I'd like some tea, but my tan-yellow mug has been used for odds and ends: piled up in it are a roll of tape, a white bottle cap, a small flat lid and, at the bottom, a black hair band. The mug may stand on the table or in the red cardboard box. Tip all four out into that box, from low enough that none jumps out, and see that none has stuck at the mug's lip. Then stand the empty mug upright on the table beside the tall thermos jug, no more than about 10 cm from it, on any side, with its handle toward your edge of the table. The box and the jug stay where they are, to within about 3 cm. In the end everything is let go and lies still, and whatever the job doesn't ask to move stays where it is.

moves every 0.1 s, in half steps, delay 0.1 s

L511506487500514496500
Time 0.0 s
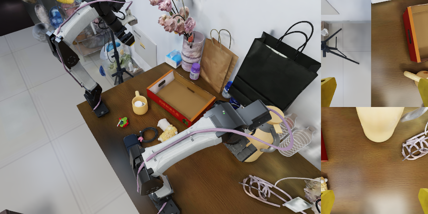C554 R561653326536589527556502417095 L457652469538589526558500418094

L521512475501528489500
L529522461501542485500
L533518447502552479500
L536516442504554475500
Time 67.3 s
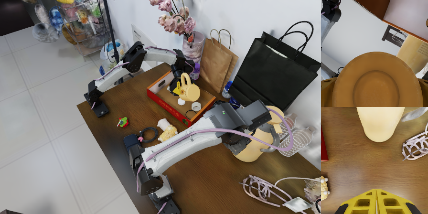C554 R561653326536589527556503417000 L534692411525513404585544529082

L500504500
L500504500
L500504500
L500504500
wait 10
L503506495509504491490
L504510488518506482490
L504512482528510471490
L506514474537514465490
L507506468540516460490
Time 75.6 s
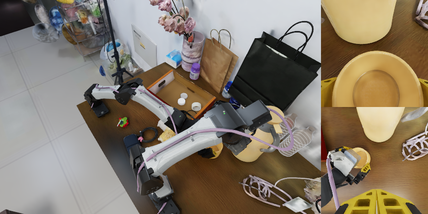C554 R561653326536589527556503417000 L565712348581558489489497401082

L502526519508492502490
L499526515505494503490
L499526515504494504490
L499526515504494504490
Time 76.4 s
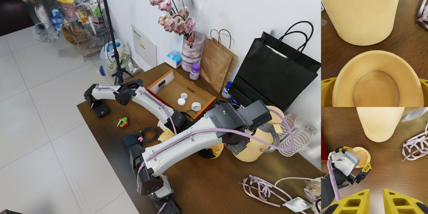C554 R561653326536589527556503417027 L565714348582557491490499400088

R500500500500500500540 L497478496
R500500500500500500540 L497460496496500491500
R500500500500500500528 L496456500495500488500
R500500500500500500512 L487452500495498487500
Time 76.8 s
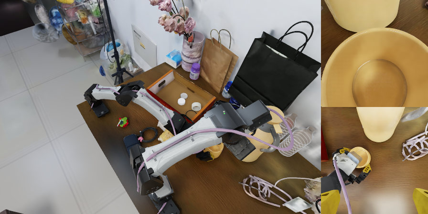C554 R561653326536589527556503417086 L563721349579561493490501401093

R500500500500500500505 L485430499493498483500
L473432500495500484500
L469434500494500486500
L471432499494500486500
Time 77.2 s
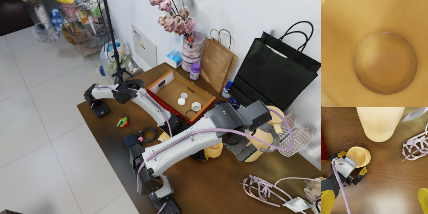C554 R561653326536589527556503417094 L557725352578562494490502400093

L474438498495500487500
L480442499496500489500
L481448502498500490500
L482448491499498493500
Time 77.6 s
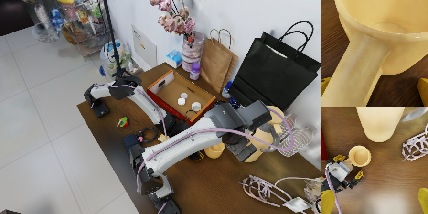C554 R561653326536589527556503417094 L552726353579561493490501400093

L481446479499498493500
L478448464501496494500
L471450454
L469452442499498497500
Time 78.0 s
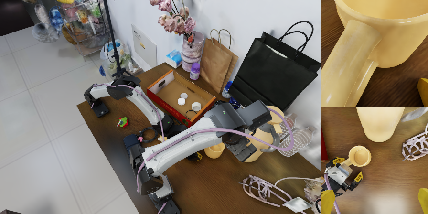C554 R561653326536589527556503417094 L549725351580560494492502400093

L469456436
L476456428500500500500
L485458423
L500460428
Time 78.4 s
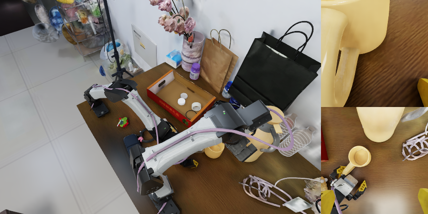C554 R561653326536589527556503417094 L544725341578562494490504401093

L509462442498496495500
L512462454498496495500
L515460465496496494500
L514458471495496493500
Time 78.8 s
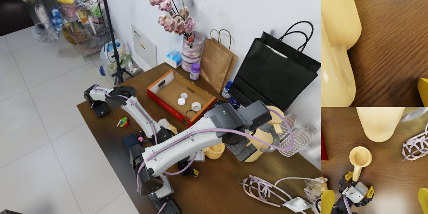C554 R561653326536589527556503417094 L544725332578563494489504401093

L515456474496498491500
L515454474494498490500
L516452472494498490500
L517450470492498489500
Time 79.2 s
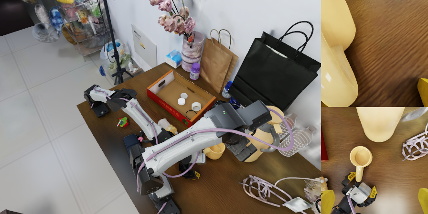C554 R561653326536589527556503417094 L545725330578562495489505401093

L517450470492498489500
L514450476492498489500
L512450481492498489500
L510450485492498489500
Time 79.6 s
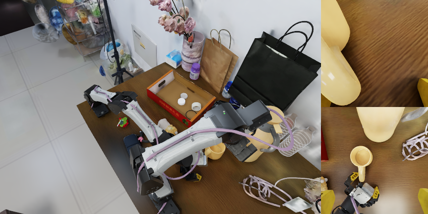C554 R561653326536589527556503417094 L546725328578562494489504401093

L508450484492498489500
L509450487494498490500
L509450487494498490500
L509450487494498490500
L508456488493498492500
L505468494495498493500
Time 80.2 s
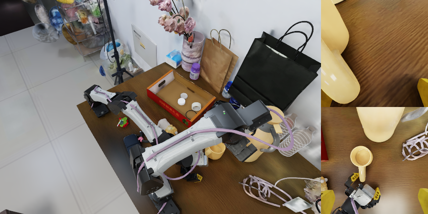C554 R561653326536589527556503417094 L547723326579560494490503401093

L504476500
L504478500
L504480500
L504482502
